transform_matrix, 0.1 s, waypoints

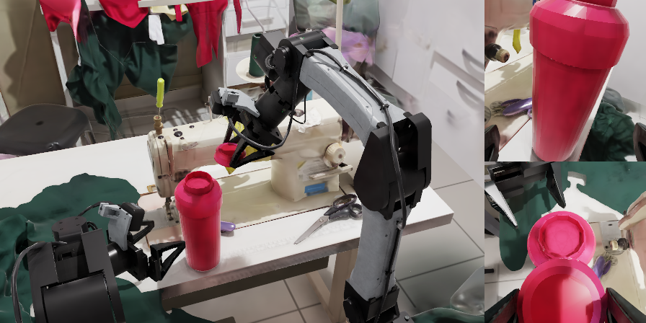R 288 -64 283, 8 65 -76, 100 -9 2, 59. L 260 88 137, 40 -91 -13, -89 -42 18, 98. Camera -459 171 888, 74 -25 -63, -32 -95 0
right matrix: 0.057 0.995 0.077 0.288 0.758 -0.093 0.645 -0.064 0.650 0.022 -0.760 0.283; gripper: 0.059
left matrix: 0.219 -0.888 0.404 0.260 -0.047 -0.423 -0.905 0.088 0.975 0.179 -0.134 0.137; gripper: 0.098

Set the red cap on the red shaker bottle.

right matrix: 0.051 0.996 0.069 0.294 0.769 -0.083 0.634 -0.061 0.637 0.021 -0.770 0.275; gripper: 0.018
left matrix: 0.163 -0.896 0.413 0.261 -0.079 -0.429 -0.900 0.089 0.983 0.114 -0.140 0.126
